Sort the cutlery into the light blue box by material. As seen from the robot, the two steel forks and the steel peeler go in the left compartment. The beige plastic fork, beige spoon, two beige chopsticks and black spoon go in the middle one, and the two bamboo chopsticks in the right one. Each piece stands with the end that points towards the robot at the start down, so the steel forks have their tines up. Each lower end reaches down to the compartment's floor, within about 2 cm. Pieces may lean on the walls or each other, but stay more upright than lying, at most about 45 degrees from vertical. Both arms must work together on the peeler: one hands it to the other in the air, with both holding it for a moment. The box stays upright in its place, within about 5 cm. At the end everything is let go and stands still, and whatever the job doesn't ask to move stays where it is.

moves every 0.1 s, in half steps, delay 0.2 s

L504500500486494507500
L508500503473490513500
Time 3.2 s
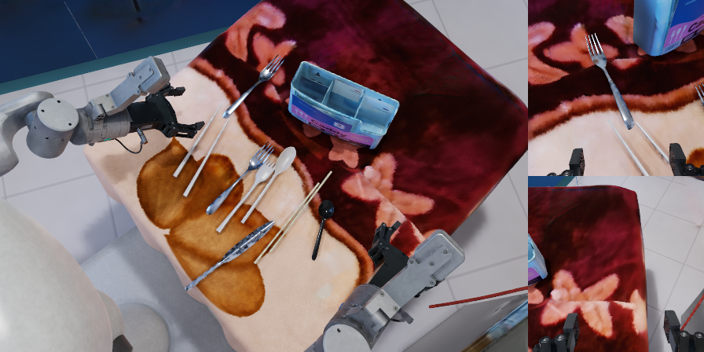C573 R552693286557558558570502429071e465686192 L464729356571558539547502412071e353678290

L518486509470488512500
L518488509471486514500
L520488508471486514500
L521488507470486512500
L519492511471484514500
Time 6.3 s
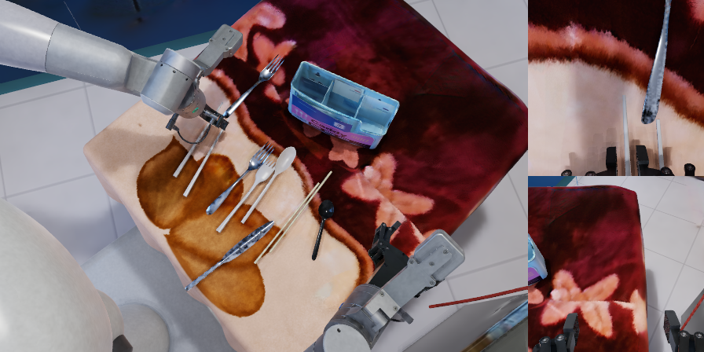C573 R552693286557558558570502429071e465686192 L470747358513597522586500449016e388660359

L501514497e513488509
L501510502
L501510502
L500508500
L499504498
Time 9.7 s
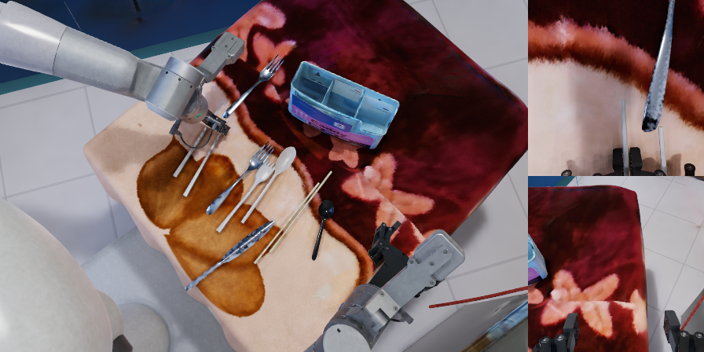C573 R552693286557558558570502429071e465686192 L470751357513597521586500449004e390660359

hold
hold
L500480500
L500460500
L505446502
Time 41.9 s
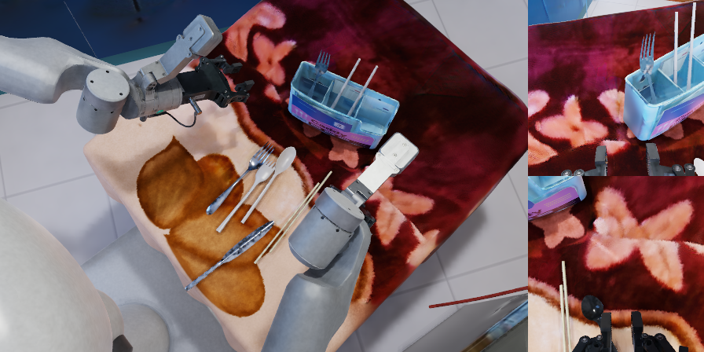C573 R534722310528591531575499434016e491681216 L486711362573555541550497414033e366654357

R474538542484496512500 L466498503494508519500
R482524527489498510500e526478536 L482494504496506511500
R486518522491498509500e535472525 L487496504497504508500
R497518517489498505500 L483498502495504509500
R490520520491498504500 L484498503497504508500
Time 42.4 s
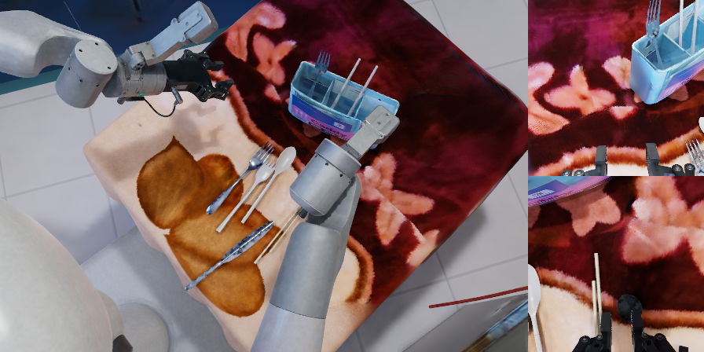C573 R528730318517597520577500436016e496676228 L479711363567567534546499411033e362646360

R488516517494498505500e522476523 L488496503499504507500
R489514514494498505500e530472516 L491498500498502505500
R504508507494500501500 L494496501497502504500
R499508507496500502500 L493498499497502504500
R492510511497498504500e520478513 L492498502500502504500
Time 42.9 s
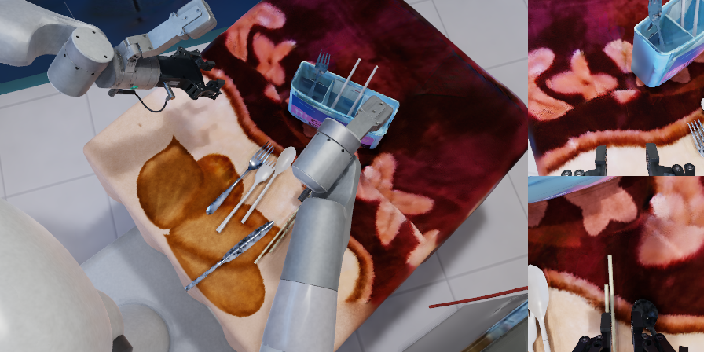C573 R526734322513598514578499437016e502671234 L475711363563572530544500410033e360643360

R492510511495498504500e527472514 L494498501500502504500
R504506505 L494498501499502503500
R504502503 L496498502
hold
hold
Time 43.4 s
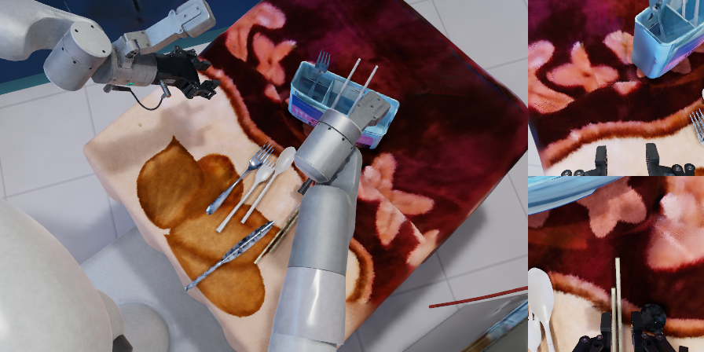C573 R524736324510599512578500438016e504667237 L474711363561574529542500409033e360642360

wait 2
R510522511498500501500
R516542519
R513532514
R510526511e516470523
R511528513498500501500e517466525
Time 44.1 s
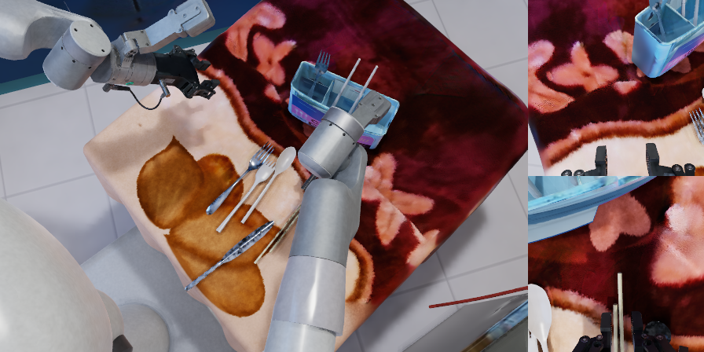C573 R526742327509599511578500438016e504665241 L474711363561574529542500409033e359642360

R521526506
R514520506
R504516505
R503514501
R501516502e506484513
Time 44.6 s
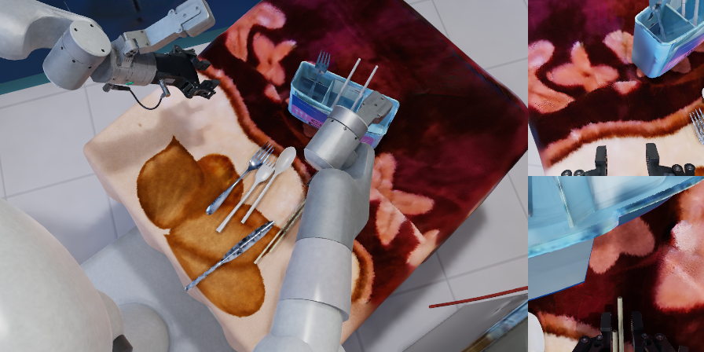C573 R528747329509599510578500438016e506660246 L474711363561574529542500409033e359642360

R501514502e509480514
R508510498
R504512498
R500508500
hold
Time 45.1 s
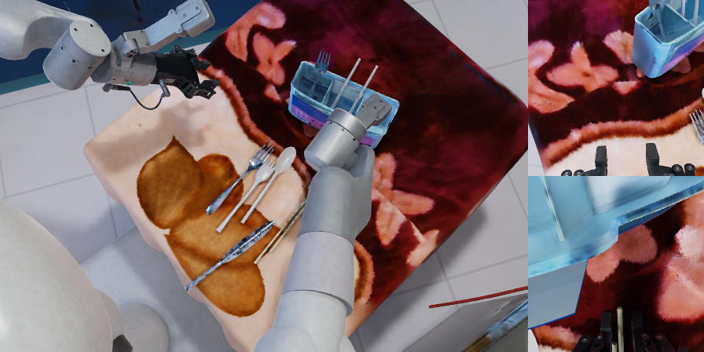C573 R529751329509599510578499438016e506658248 L474711363561574529542500409033e359642360

hold
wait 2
R500502500
R500504500
hold
R499504498
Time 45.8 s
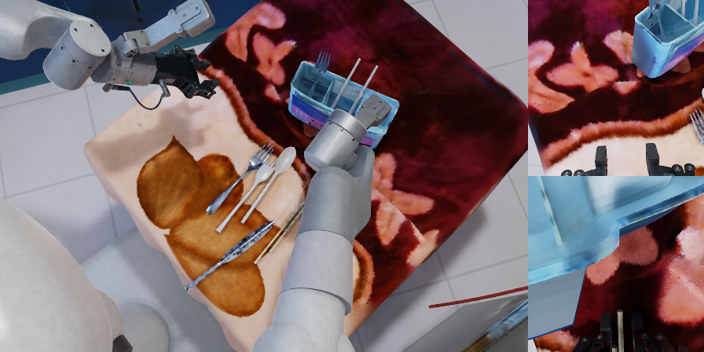C573 R529751330509599511578500438016e506658248 L474711363561574529542500409033e359642360

R498504496
R498504496
R498502496
R498502496
R498502496
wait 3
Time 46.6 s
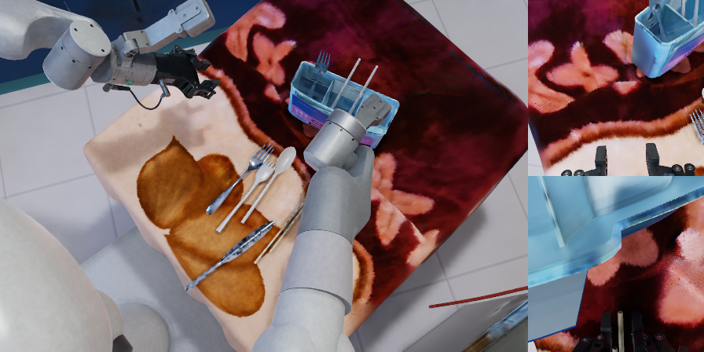C573 R529751330509599511578499438016e506658248 L474711363561574529542500409033e359642360

R498500496
R497496495
R493498490498500501495
R489498487500500500495
R485498487
R484498486e515498477
R490500494e514492491
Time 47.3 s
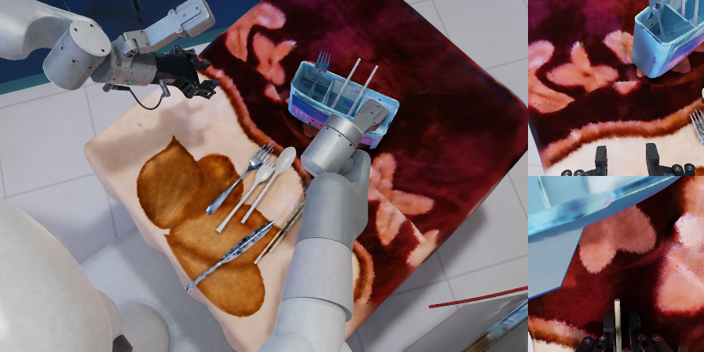C573 R527751326509599510578499437011e507659245 L474711363561574529542500409033e359642360

R501504497
R503504501499500498490
R502502499499500498491
hold
hold
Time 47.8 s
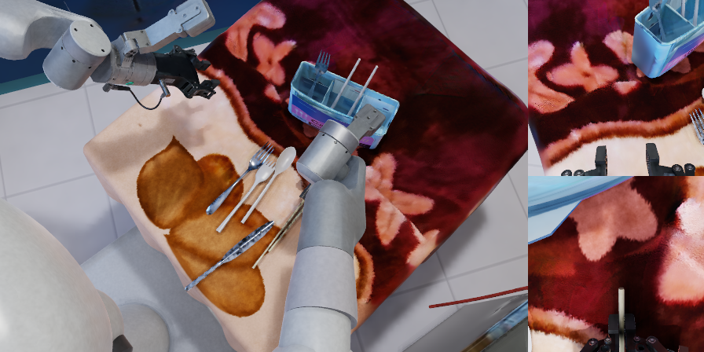C573 R526752325509599510578499437003e509659243 L474711363561574529542500409033e359642360

hold
hold
R499480503
R499460503
R504444507
R506440508
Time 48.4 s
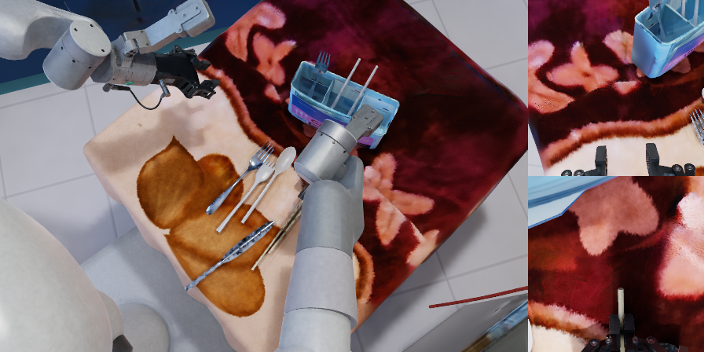C573 R525749324509599509578498437003e509659242 L474711363561574529542500409033e359642360

R506462508
R508482507e509486500
R504492505e508488503
R509490505
R505492506
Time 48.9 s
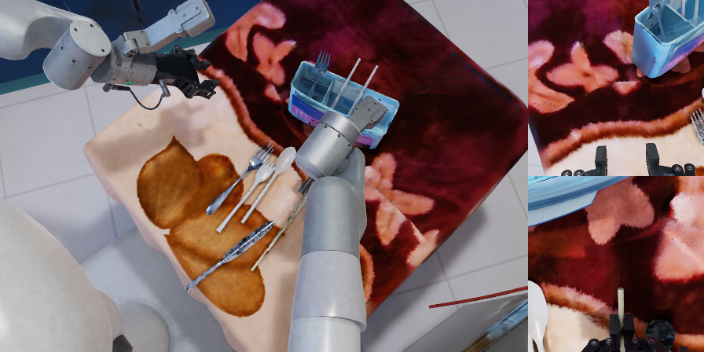C573 R525743325509599509578499438003e511657240 L474711363561574529542500409033e359642360

R505492506
R504494505
R504496503
hold
hold
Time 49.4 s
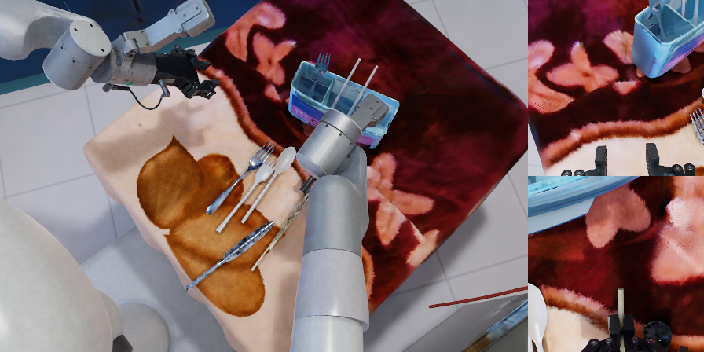C573 R525742325509599510578499437003e513657239 L474711363561574529542500409033e359642360

hold
R505474506514500491499
R512448510524502481499
R511436508529502477499
R507436510529500477499
R507436510529500477498
R510436511532502478499
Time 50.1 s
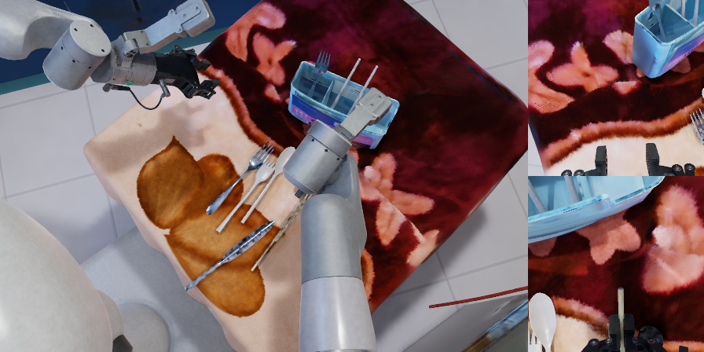C573 R528730328525593528577499436003e516657229 L474711363561574529542500409033e359642360

R507436510532502478499
R506438508529500477499
R505438511529500477499
R507440510530502479499
R506440508530502479499
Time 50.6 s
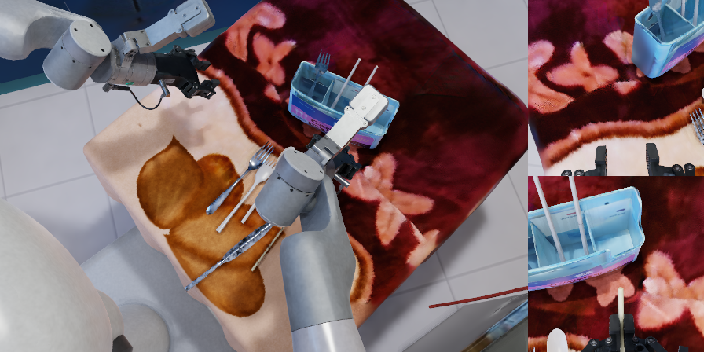C573 R532712332544573551576500435003e518657218 L474711363561574529542500409033e359642360

R506440508527500478499e490514471
R504442509527500478499e490516474
R506442508530502479499
R506440508530502479499
R507442510530500479499
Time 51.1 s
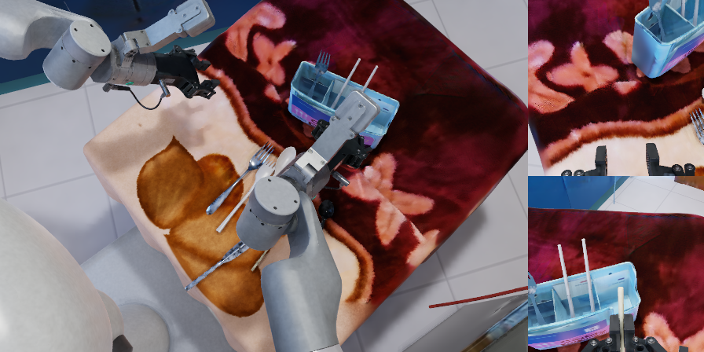C573 R535695335558546567575502434003e517659212 L474711363561574529542500409033e359642360

R511444513529500477499
R513448514527502478499
R519456520528502480499
R522460527530502479499e482524518
R534486537525502479499e476530534
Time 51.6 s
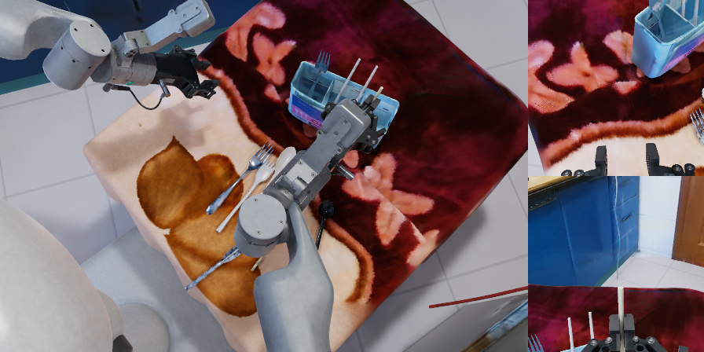C573 R539678339565513575575504434003e515661212 L474711363561574529542500409033e359642360

R542510549523502482499
R536516538516502488499
R519540522508502494499
R512564512505502496499
R506568508503500496499
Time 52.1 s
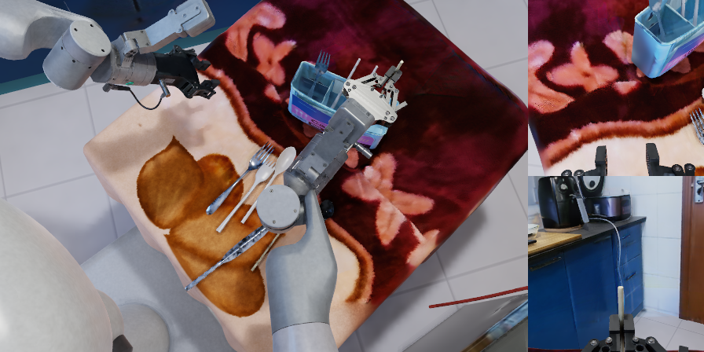C573 R547678348566489574575506434003e510666221 L474711363561574529542500409033e359642360

R501568502
R498572496
R496568495e466526512
R496568497496500502499e465526515
R499572498
